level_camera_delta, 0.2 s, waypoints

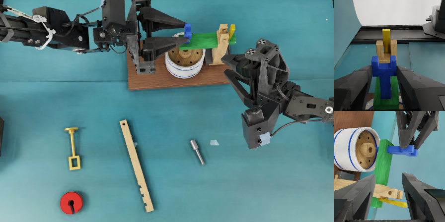R 118 650 269, -70 46 54, -21 -86 46, 25. L 33 675 356, 100 2 7, 7 3 -100, 25. Camera 837, 0 96 27, 100 0 0

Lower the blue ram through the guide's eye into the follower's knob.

R500500500500500500501 L500508499500500501475
